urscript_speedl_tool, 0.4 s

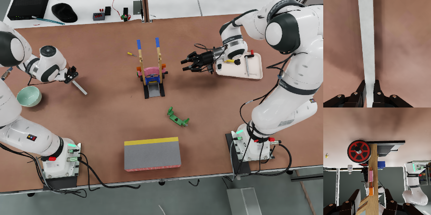R 119 899 690, -95 26 -16, 17 -1 -99, 46. L -616 1030 694, -18 97 19, -68 2 -73, 16. Camera 1050, -1 91 42, 100 1 0

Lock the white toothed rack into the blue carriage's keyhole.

speedl(in_tool([0.000, 0.000, 0.000, 0.00, 0.00, 0.00]), a=5) # right
rq_move(122) # right
speedl(in_tool([-0.017, 0.000, -0.063, 0.00, 0.00, 0.00]), a=5) # left
rq_move(254) # left
